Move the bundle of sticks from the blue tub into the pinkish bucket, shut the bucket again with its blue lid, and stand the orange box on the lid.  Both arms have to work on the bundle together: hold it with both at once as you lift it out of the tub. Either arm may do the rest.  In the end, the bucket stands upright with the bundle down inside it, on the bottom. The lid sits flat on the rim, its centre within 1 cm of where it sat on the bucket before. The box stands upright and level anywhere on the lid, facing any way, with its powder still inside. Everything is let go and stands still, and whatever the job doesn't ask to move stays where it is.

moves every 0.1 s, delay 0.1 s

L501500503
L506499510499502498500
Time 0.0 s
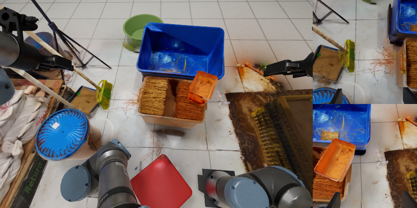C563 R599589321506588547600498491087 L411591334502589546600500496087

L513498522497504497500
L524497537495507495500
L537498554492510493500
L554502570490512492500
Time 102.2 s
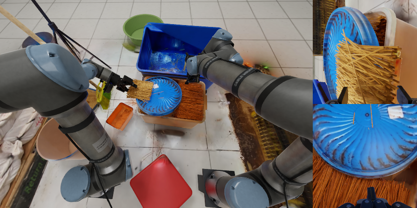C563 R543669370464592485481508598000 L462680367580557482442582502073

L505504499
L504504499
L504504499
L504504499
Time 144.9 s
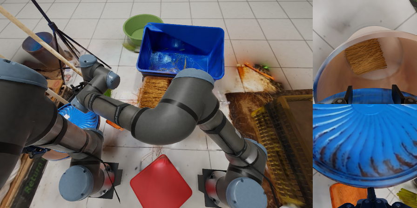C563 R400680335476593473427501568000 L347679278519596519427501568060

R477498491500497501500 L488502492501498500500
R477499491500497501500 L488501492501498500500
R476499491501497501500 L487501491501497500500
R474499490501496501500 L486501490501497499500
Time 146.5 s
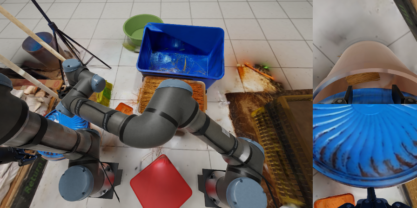C563 R384683331478593472423500564000 L335683271517596521423500564060

R491507494 L498510499500499500500
R492506494 L499509499
R492505495 L499508499
R493505495 L500508499
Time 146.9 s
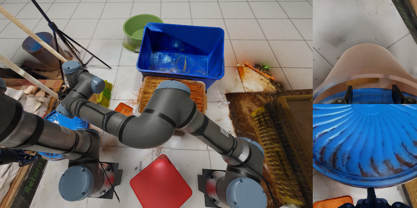C563 R383685331478593472423500564000 L333685270517596521423500564060

R493504495 L501507500
R494503495500499500500 L501506500
R495503495 L502506500
R495503495 L502506500
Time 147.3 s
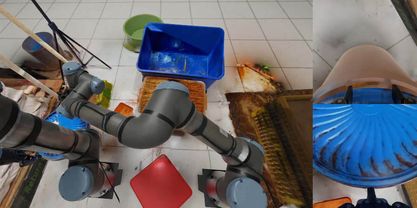C563 R382686330478593472423500564000 L333686270516597521423500563060

R496503495 L502506500
R496503496 L502505501
R496503496 L502505501
R496503496 L502505501
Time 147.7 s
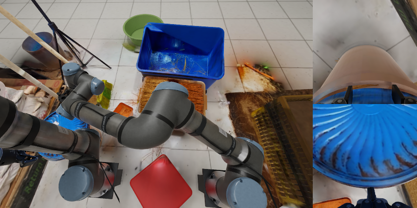C563 R382687330478594472423500563000 L332687270516597520423500563060

R496503496 L502505501
R495502496 L502505501
R495502496 L502505501
R495502496 L502505501
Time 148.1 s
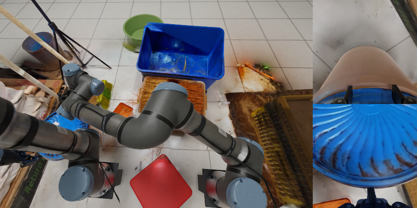C563 R381688330478594472423501563000 L332688270516597520423500563060

R496502496 L503505501
R496502495 L503505501
R496501496 L503504501
R496501496 L503503501
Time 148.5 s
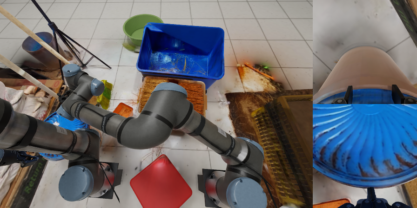C563 R381689330478594473423500563000 L332689270516597520423500563060

R497500496 L504503501
R497500496 L504502501
R497499496 L504502501
R497499496 L504502501
R497499496 L504501501
R497499496 L504501501
R499500498 L502503499
R501502501 L500504497
R503500503 L498503494
R505499505 L496500492
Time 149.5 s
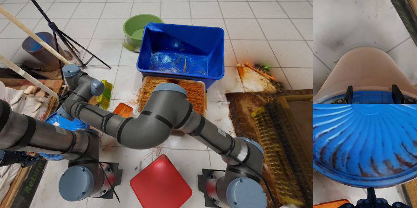C563 R381689330478594472422500563000 L332690269517596521422500563060

R506489507 L495490493
R507480509 L496480493
R509470509 L497472495
R510462509 L499465497500502500500
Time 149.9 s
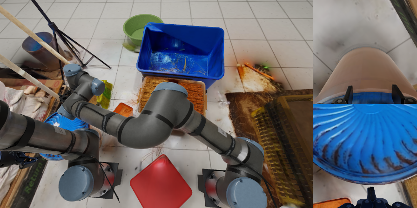C563 R382688331478593472422501563000 L331687268517596521423500563060

R519459510501504500500 L503462504500506501500
R527457511501506499500 L508460510500510502500
R539457512501510498500 L516460521500516503500
R548458513501512498500 L522460531499522505500
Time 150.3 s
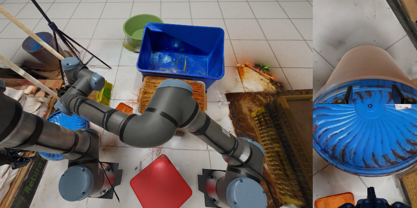C563 R387678333478594473424501565000 L331678269517596520426499567060

R552458513502514498500 L526461537499526505500
R554460513502514498500 L528462540499528506500
R556460513502515497500 L530462542499529506500
R558460513502515497500 L531462543498530506500
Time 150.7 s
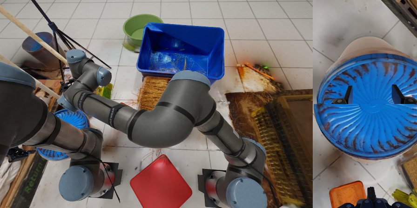C563 R399669335477594477432502573000 L337669278517597516442497581060

R559459513502516497500 L531461544498531507500
R559459513502516497500 L532461545498531507500
R560458513502516497500 L532460545499531507500
R560458513502516497500 L532460546499531507500
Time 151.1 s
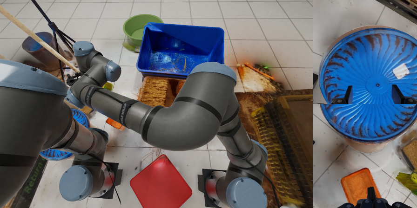C563 R412659338477595481442502581000 L345660289515598511465495594060

R559459512502515497500 L532460546499531507500
R558460512503515497500 L532460546498531507500
R558461512502515497500 L532460546498532507500
R559460512502515497500 L532460545498532507500
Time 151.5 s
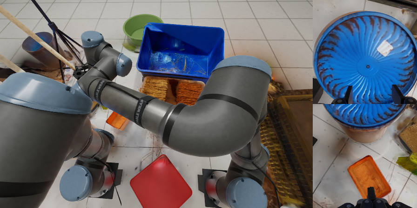C563 R426650341477596485453502588000 L352650300511599506490495599060

R559460512502516497500 L532461545498532507500
R560459512502516497500 L532461545499532506500
R560459512502516497500 L532461545499531506500
R561459513502516497500 L532460546499531506500
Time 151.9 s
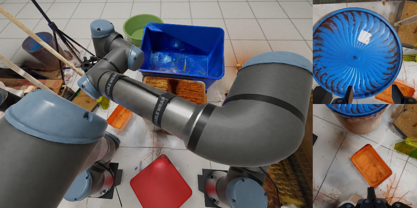C563 R440641343478597490465502593000 L359641311507600503517496598060

R560460512502516497500 L531461545499531507500
R559461512502515497500 L531462544498530507500
R544470509502511498500 L523472533499523505500
R531479506502508499500 L516481522499515503500
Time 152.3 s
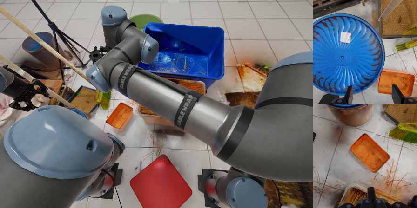C563 R453631346479598494477501597000 L367632322502600501541499591060

R518488504501505499500 L509489512499509502500
R510493503 L505495505499504501500
R506496502 L502498502
R504498502
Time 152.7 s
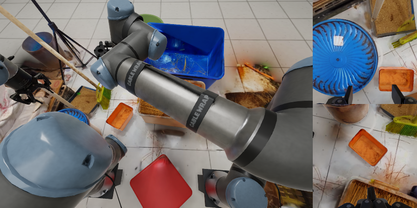C563 R457629346480598495480501598000 L369629325500600500548500588060

R502498501
hold
hold
hold
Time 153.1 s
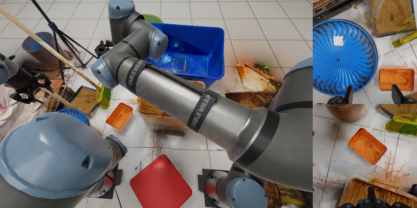C563 R458628347480598496481500598000 L369629325500600500548500588060

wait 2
L500503501501501500500
L500511507501506499500
L500523515501512499500
L502539525501520498500
L505556535501528498500
L510571542502536497500
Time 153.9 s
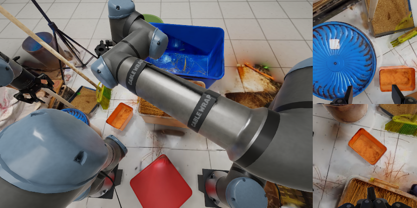C563 R458628347480598496481500598000 L369635329501600500557499582060

L516586547502543496500
L525597548503549496500
L534606547503553496500
L543612543504556496500
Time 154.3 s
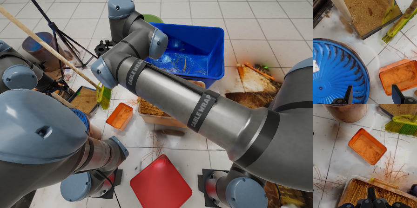C563 R458628347480598496481500598000 L373656340504600501583496556060

L552614536505557496500
L543588525504544497500
L548586518504544496500
L552584512504544496500
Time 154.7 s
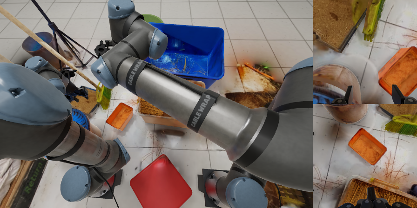C563 R458628347480598496481500598000 L383681349508600502598492516060

L558586507504546496500
L561584502504546496500
L560578497505544497500
L555567494504539497500
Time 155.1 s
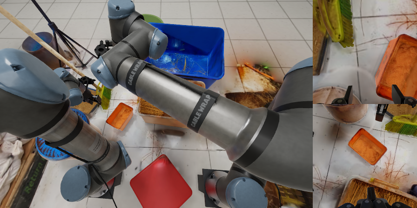C563 R458628347480598496481500598000 L396701350512599502597489479060

L546554492504532498500
L535539493503524498500
L523525494502516499500
L514514496501509499500
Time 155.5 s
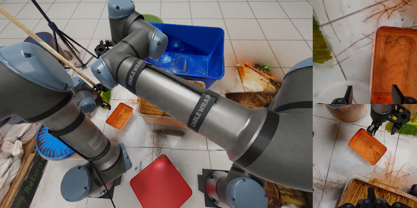C563 R458628347480598496481500598000 L406713349514599501589488455060

L508507498500505499500
L504503499
L503502500
L502501500
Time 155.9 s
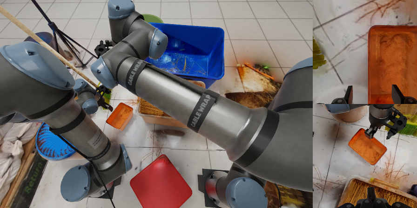C563 R458628347480598496481500598000 L408715348515599501587487452060

hold
hold
hold
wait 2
L500506500501500500485
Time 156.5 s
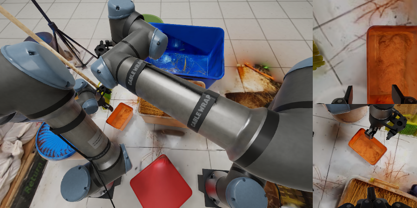C563 R458628347480598496481500598000 L409715348515599501586487451060

L501512500501500500485
L502517500501500501485
L503521499
L504523499
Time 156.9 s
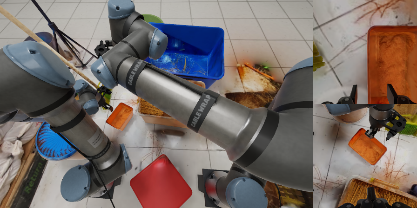C563 R458628347480598496481500598000 L409717349515599501586488451045

L504523499
L503519499
L503517499
L503516499
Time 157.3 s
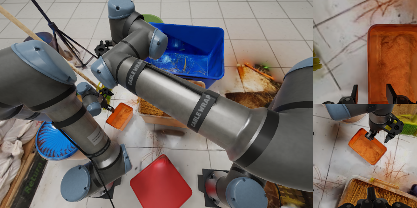C563 R458628347480598496481500598000 L410722349514599501586488451045

L503516499
L503515499
L502514499
L502513499
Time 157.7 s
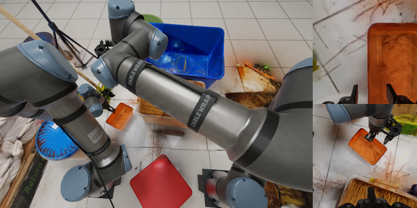C563 R458628347480598496481500598000 L410726349514599501586488451045

L502512499
L502511499
L501510499
L501509500
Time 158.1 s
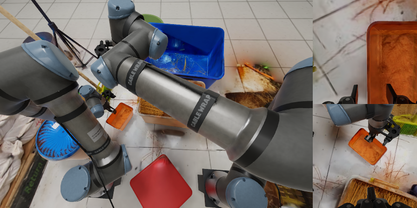C563 R458628347480598496481500598000 L411729348514599501586488451045

L501508500
L501507500
L501506500
L500506500
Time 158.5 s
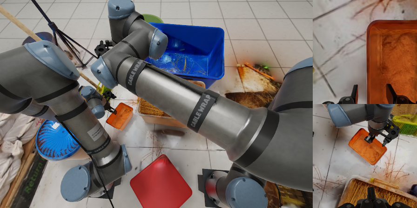C563 R458628347480598496481500598000 L411731348514599501586488451045

L500505500
L500504500
L500504500500501500500
L500504500
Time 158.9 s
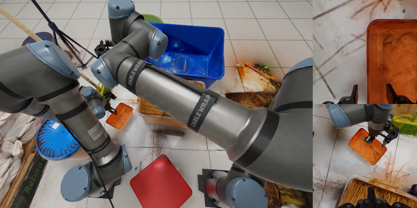C563 R458628347480598496481500598000 L411732348514599501586488451045

L500504500
L500504500
L500504500
L500504500
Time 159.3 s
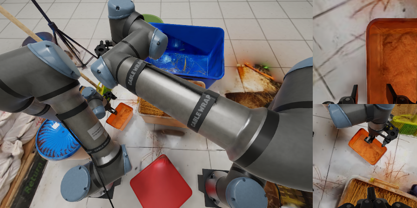C563 R458628347480598496481500598000 L412733348515599501586488450045

L500504500
L501504501
L501504501
L500503501
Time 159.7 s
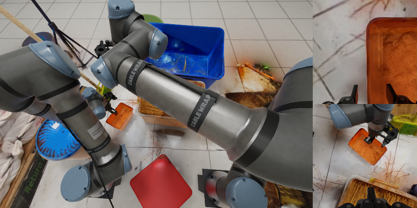C563 R458628347480598496481500598000 L412734348515599501586488450045

hold
hold
hold
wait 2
L500500500500500500460
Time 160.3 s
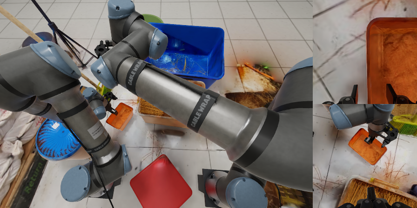C563 R458628347480598496481500598000 L412734348515599501586488450045

L500500500500500500460
L500500499500500500460
hold
L500500499500500500470
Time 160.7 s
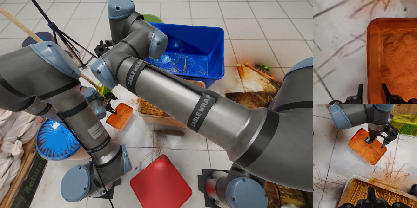C563 R458628347480598496481500598000 L412734349514599501586488450014

L500500499500500500486
L501500499500500500495
L500500499500500500495
hold
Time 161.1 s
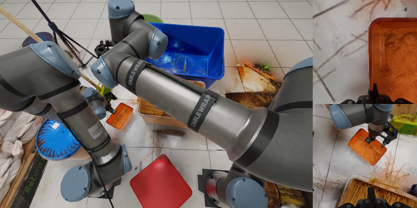C563 R458628347480598496481500598000 L412734348514599501586488450003

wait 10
L500493500
L499486500
L497464499
L495443497
L492426496500501500498
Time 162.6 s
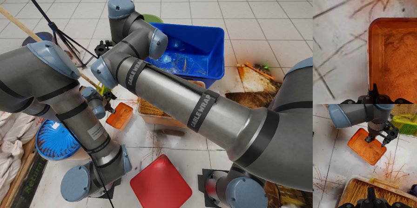C563 R458628347480598496481500598000 L411730348515599501586488450003

L491415495500502500498
L489410494500505500498
L491431495500504500498
L489429495500506500498
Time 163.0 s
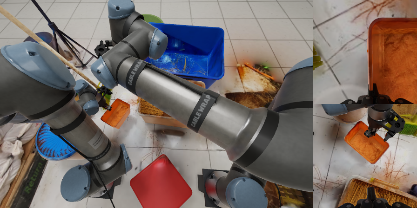C563 R458628347480598496481500598000 L409710347515599500585487448003

L488427495500507500498
L486420495500509500498
L485414494500510500498
L484410494501511500498
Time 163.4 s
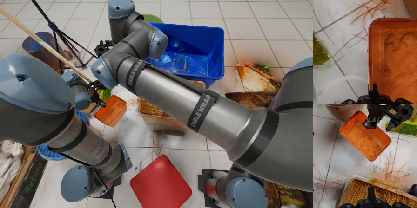C563 R458628347480598496481500598000 L406693345515599499581487443003

L488430495501509500498
L488429495501509500498
L488427495500509500498
L487420494500510501498
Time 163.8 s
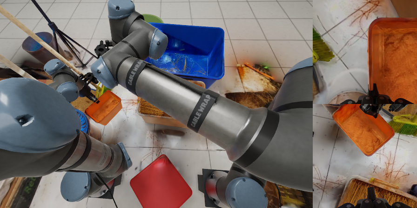C563 R458628347480598496481500598000 L403675344515599498577487437003

L485413494500511501498
L489431495501509501498
L492451497501506500498
L495471498501504500498
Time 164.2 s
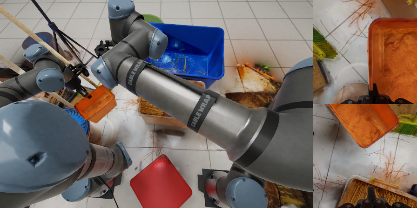C563 R458628347480598496481500598000 L400656343514599497571487431003

L497485499
L498492500
L499496501
L500498501
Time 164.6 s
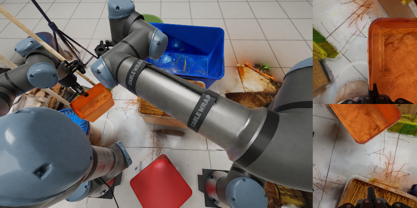C563 R458628347480598496481500598000 L400653342515599497570488430003

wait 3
L498501500
L490502498500502501498
L480502493500506501498
L467503488500510501498
